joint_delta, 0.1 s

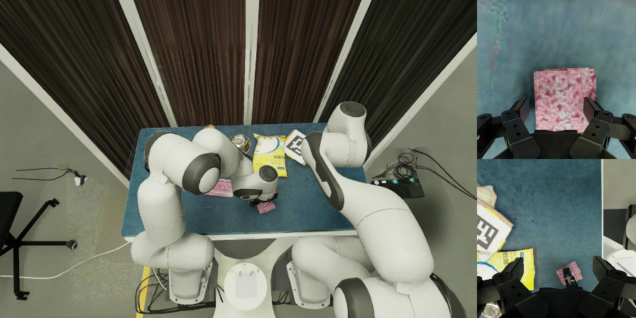R joints 0 -40 -1 -153 -1 113 45, 333 -258 307, -1 -1 -100, -100 1 1, 85. L joints -2 21 -37 -150 44 162 -146, 276 -56 13, 0 -1 -100, 35 -94 1, 68. Camera -133 39 1189, 48 2 -88, 3 -100 0

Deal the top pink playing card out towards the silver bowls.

L510492483498482491511478
